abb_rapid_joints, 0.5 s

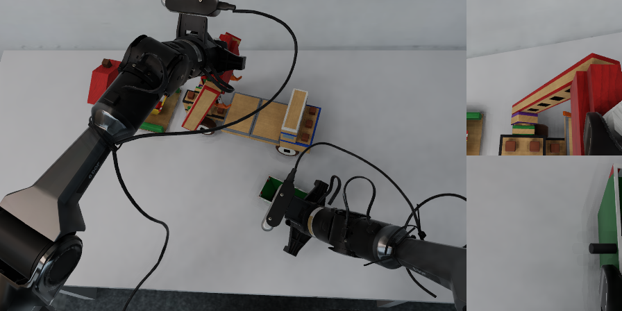R joints 44 93 -34 -37 4 14, 247 -69 35, 41 35 -85, 87 -44 24, 2. L joints -30 105 -101 9 46 -20, 465 64 264, 65 -26 -71, -29 -95 8, 21. Camera 1 -6 849, 41 6 -91, 1 -100 -6
T_ROB_R: MoveAbsJ [44.5,93.4,-34.3,-36.6,3.9,14.3], vmax, fine, tool0;
T_ROB_R: g_MoveTo 2.2;
T_ROB_L: MoveAbsJ [-29.6,104.9,-101.0,8.8,45.9,-19.7], vmax, fine, tool0;
T_ROB_L: g_MoveTo 20.8;

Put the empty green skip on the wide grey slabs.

T_ROB_R: g_MoveTo 0.0;
T_ROB_L: MoveAbsJ [-29.4,103.9,-100.4,8.4,45.3,-19.5], vmax, fine, tool0;
T_ROB_L: g_MoveTo 0.0;
